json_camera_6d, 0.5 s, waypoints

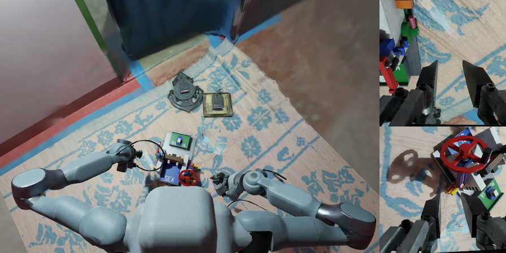R 118 274 1257, -51 13 85, -58 -79 -22, 25. L -287 148 1369, 6 11 99, -97 -21 8, 29. Camera 1555, 0 -35 -94
{"right": {"position": [0.118, 0.274, 1.257], "rotation": [-0.639, 0.604, -0.477, -0.578, -0.786, -0.221], "gripper": 0.025}, "left": {"position": [-0.287, 0.148, 1.369], "rotation": [-0.221, 0.970, -0.098, -0.974, -0.214, 0.079], "gripper": 0.029}}

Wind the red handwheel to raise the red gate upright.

{"right": {"position": [0.173, 0.295, 1.255], "rotation": [-0.642, 0.604, -0.472, -0.574, -0.787, -0.226], "gripper": 0.025}, "left": {"position": [-0.287, 0.147, 1.370], "rotation": [-0.221, 0.970, -0.098, -0.974, -0.213, 0.079], "gripper": 0.029}}
